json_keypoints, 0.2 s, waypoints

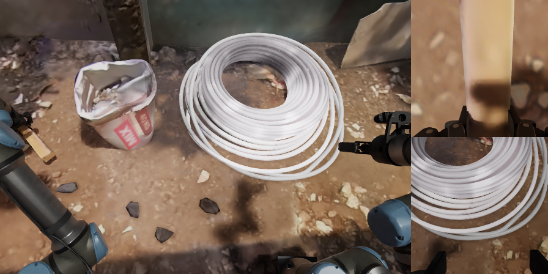R 376 -499 575, 46 -1 -89, -1 -100 1, 88. L 639 822 95, -1 -1 -100, -74 68 0, 42. Camera 56 8 1223, 46 -7 -89, 0 -100 7
{"right": {"points": [320.1, -497.2, 681.7, 376.4, -445.0, 574.9, 375.1, -552.6, 575.8]}, "left": {"points": [640.4, 823.5, 215.0, 615.8, 843.3, 95.1, 661.6, 801.1, 94.9]}}

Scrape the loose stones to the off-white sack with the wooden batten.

{"left": {"points": [572.2, 819.9, 218.1, 563.0, 826.3, 98.2, 577.8, 810.5, 98.1]}}
